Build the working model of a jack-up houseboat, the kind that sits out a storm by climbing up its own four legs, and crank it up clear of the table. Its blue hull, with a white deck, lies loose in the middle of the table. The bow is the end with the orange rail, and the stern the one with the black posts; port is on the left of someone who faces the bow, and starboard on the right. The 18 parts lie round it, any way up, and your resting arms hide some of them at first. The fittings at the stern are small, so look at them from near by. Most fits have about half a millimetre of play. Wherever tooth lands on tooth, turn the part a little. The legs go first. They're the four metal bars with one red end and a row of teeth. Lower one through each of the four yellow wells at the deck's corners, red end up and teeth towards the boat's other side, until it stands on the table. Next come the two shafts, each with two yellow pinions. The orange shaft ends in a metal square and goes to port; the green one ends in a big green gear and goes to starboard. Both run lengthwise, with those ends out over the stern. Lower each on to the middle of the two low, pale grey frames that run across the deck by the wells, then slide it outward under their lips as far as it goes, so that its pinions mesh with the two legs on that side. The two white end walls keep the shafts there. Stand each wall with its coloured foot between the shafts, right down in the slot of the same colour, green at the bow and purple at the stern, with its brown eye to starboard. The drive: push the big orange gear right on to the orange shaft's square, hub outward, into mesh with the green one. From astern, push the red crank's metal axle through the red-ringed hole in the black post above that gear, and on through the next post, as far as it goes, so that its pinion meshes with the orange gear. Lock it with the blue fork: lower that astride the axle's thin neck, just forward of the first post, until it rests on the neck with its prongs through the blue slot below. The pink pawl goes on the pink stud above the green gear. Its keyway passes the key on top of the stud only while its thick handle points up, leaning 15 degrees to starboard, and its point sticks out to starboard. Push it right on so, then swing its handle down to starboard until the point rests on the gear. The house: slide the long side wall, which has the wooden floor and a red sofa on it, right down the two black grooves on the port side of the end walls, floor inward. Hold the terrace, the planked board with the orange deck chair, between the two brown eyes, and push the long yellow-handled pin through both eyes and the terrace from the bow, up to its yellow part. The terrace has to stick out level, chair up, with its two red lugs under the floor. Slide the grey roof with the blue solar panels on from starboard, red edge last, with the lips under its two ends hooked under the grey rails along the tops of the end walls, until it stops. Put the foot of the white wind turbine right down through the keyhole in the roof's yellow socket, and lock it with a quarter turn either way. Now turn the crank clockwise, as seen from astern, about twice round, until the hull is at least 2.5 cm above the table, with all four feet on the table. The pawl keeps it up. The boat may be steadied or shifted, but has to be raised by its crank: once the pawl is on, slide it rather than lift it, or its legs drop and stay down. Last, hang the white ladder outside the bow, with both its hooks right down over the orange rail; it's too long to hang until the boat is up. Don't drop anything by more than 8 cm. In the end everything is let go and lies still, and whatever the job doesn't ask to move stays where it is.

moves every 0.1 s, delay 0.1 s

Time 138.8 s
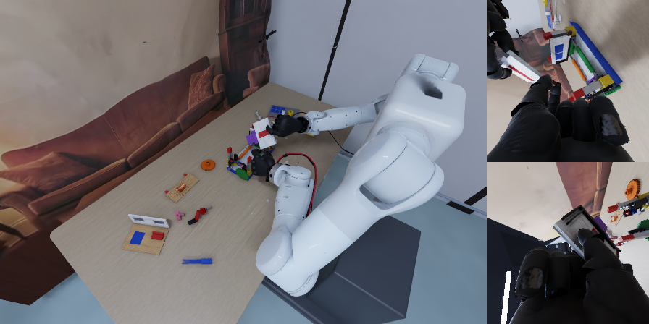C548 R519650434411545496536576553005e651635450 L515664416514487598413545519011e519626290

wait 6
L499500500500499499520
L499500500500499499520
L500499500500500500513
hold
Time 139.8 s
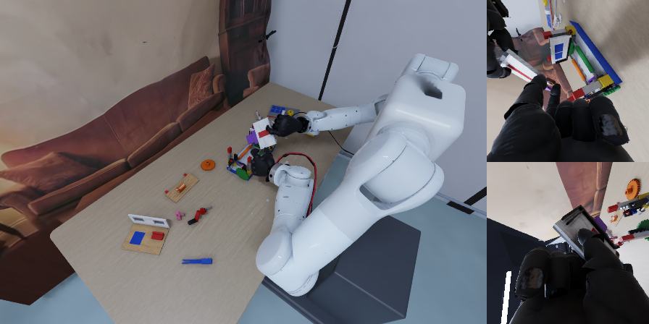C548 R519650434411545496536576553005e651635450 L514664416514487598413545518024e519626290

hold
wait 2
L499501491
L498502484
L498504483
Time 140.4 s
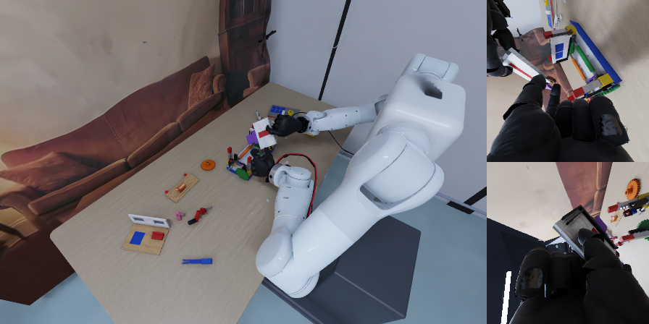C548 R519650434411545496536576553005e651635450 L514664413514487598413545518025e519625288

L500503490
L500502492
L500502491
L500502491
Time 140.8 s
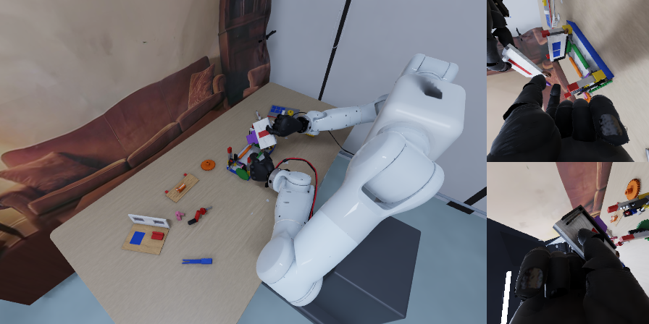C548 R519650434411545496536576553005e651635450 L513664409514487598413545518025e519622284

L500502492
L500502492
L500502492
L500502493
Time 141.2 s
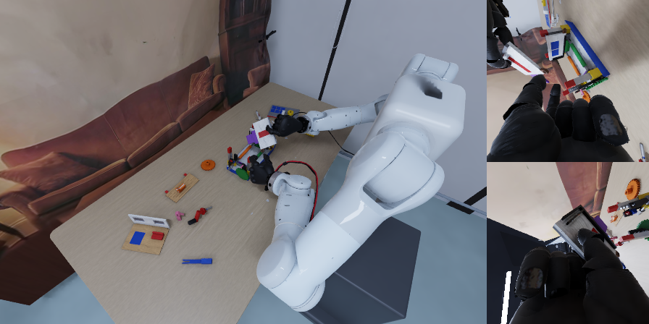C548 R519650434411545496536576553005e651635450 L513665406514487598413545518025e519620282

L500502496
L501502498
hold
hold
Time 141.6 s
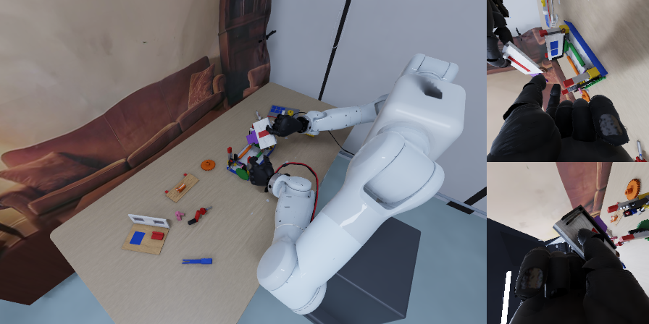C548 R519650434411545496536576553005e651635450 L513665405514487598413545518025e518619281

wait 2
L492497503495504506508
L484494506491508511508
R494504499502498492499 L478490508491508514500
R488507498503496485499 L479491509491508514500
R486503498504495485499 L479495509491509514500
